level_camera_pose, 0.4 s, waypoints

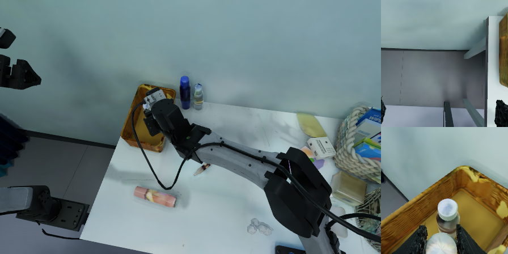R -130 556 382, -54 42 73, 81 4 58, 27. L -439 387 366, 8 87 48, 99 -1 -16, 94. Camera 710, 0 87 50, 100 0 0
R467639346446542573581504558027 L390597341508587548599499484094

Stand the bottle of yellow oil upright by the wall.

R473620348456540580589510544000
